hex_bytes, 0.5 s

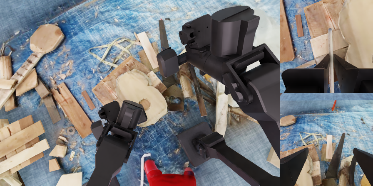R 109 393 218, -35 66 67, 89 2 45, 86. L -78 589 26, -17 90 41, 93 0 37, 6. Camera 719, 0 98 19, 100 0 0

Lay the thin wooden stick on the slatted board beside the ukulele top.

8008008008008008000007ED810851800800800FFF
